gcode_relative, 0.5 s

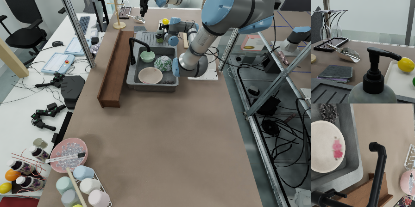R 514 -78 445, 18 74 -64, 15 63 76, 40. L 363 -238 201, 28 -90 -34, -95 -30 0, 87. Camera 378 1117 1003, 2 -58 -81, -100 -4 1

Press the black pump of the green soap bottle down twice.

T1 G91 G1 X0.0 Y0.0 Z0.0 A0.0 B0.0 C0.0 S40.0
T2 G91 G1 X-0.8 Y2.7 Z4.6 A0.0 B0.0 C0.0 S87.6
